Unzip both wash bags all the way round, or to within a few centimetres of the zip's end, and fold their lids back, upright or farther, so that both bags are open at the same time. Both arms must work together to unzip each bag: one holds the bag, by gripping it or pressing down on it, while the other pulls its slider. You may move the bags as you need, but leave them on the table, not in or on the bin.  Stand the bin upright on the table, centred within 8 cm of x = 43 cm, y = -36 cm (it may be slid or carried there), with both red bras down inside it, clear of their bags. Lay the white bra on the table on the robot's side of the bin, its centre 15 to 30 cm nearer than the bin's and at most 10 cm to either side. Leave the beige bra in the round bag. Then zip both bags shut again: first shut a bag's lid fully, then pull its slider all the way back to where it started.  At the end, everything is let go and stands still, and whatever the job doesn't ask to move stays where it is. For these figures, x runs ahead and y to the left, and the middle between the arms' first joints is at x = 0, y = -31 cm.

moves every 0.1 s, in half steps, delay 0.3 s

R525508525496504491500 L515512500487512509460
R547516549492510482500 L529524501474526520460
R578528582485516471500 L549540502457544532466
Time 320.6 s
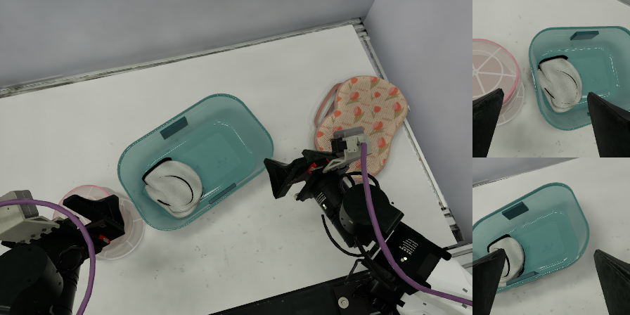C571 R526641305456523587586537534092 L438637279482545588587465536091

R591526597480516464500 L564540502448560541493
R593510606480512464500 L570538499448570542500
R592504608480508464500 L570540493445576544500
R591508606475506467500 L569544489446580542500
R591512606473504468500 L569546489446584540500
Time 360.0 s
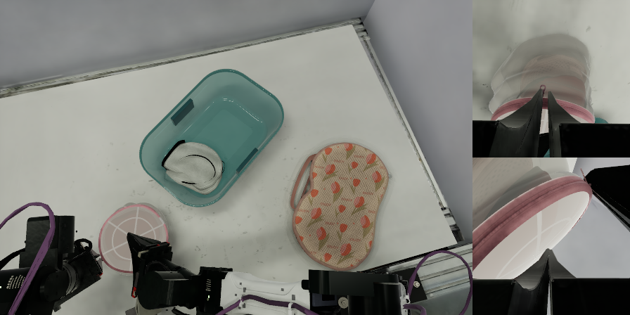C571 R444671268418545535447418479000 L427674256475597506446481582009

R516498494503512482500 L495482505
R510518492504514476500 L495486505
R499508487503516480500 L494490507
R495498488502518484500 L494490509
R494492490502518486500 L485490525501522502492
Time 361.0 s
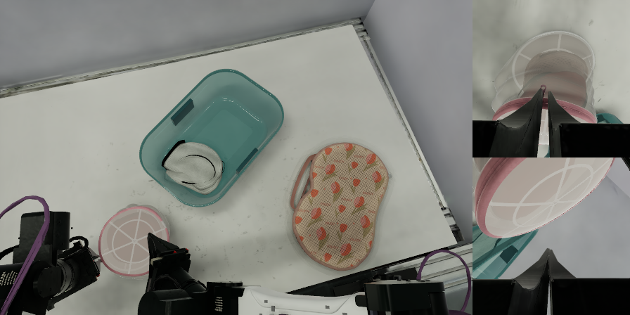C571 R457665267433556548430431482000 L427672256477597504456486588009

R489476495497504505500 L492490622519614505492
R487472495496502507500 L497490625522614503492
R483472494498500508500 L507490626524612504492
R483472494498500510500 L515490626526612503492
R483472494498500510500 L529490621527612501492
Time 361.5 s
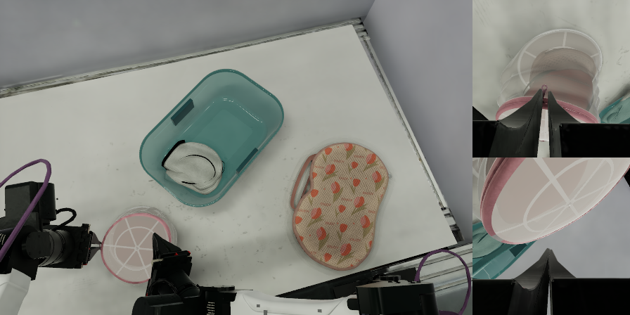C571 R459667268439560552425436485000 L426672264485599508506493600009

R489482495499500506500 L540490618527614499492
R494492499 L550492610528612497492
L557492601526610496492
L564490589526610496492
L569492579524610496492
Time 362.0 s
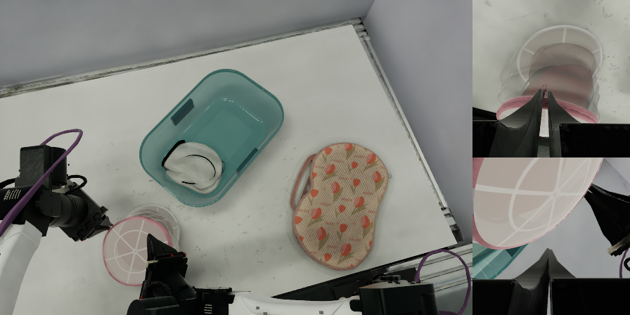C571 R457664267437558552427433486000 L431672276498599512566492575009

L572492564522608493492
L573492554520608493492
L574492542520608493492
L575492531519608490492
L571492520519602490492
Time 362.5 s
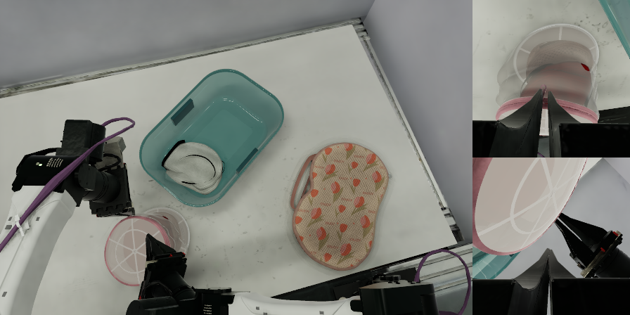C571 R456663267437558552427433486000 L445672283512599510599487510009

L564492516517596490492
L551492517517578490492
L540492521517564490492
L528492530517540490492
L519492538519522490492
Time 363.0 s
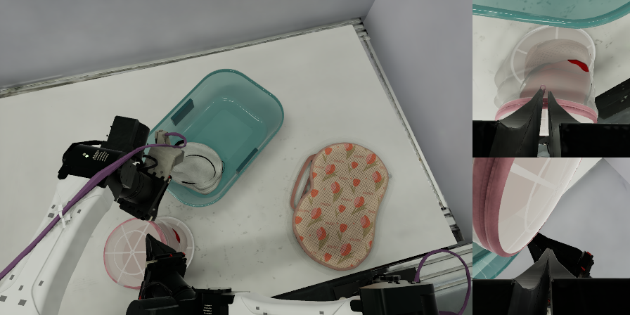C571 R456663267437558552427433486000 L458672280519598498585482450009

L516492543519508490492
L515492545519502490492
R502518500 L515492545518500492492
R502536500 L515492547518500492492
R502556500 L515494547518498492492
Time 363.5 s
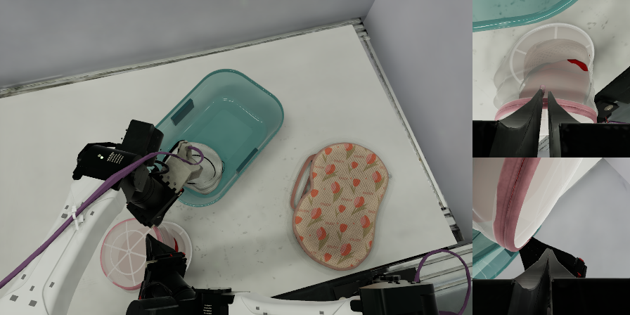C571 R456663267437558552427433486000 L460672278520598493571481432009

R502572500 L514496543518498492492
R509580498497500495500 L508500535516498496492
R514586495494498490500 L505500528513498497492
R538626487489494468500 L504500526513498497492
R562666483486492451500 L504500526513498497492
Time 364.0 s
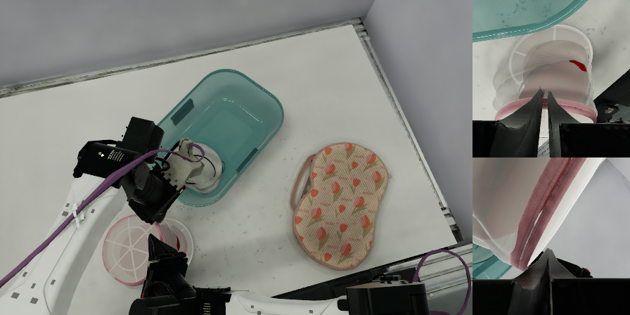C571 R456668267437557553428432486000 L461672280522597494570480432009

R592700478480492433500 L504506524511498497492
R617732472476490417500 L504512524511498497492
R647762467471490402500 L503516521513498497492
R675788460467488386500 L503518521513498497492
R675778462468488389500 L503512521513498497492
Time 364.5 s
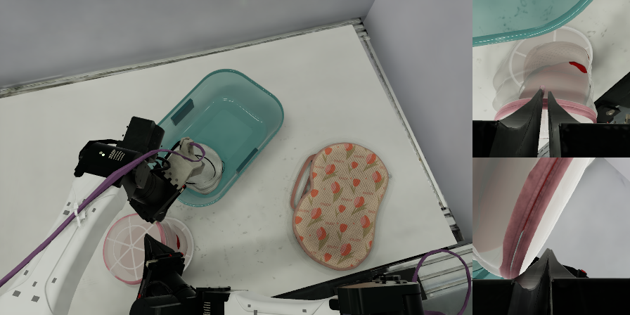C571 R454668267434553553432428487000 L461673280522597495570480431009

R674766464470488389500 L502502523513498499492
R670760463472488392500 L503502521513498499492
R670760463472488392500 L502502523513498499492
R670758463472488392500 L503502521513498499492
R670756463472486392500 L502502523513498499492
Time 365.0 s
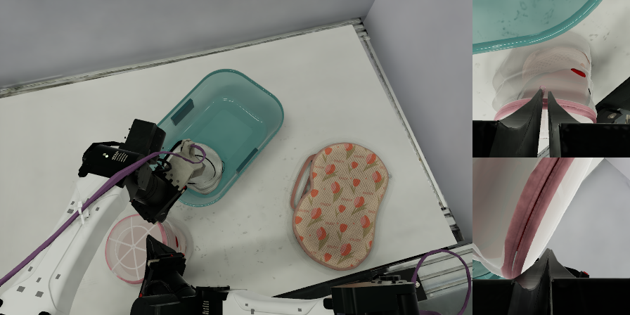C571 R454671267435555552431428489000 L461675280522597494570480431009

R670756463472486392500 L503502521513498499492
R670756463472486392500 L503502521513498499492
R670758463472486390500 L501502521513498499492
R670758463472486390500 L492504516511492499492
R670758463472486390500 L484506513511484499492
R670758463472486390500 L470508519506472500492
R672758463472486390500 L460512527502460500492
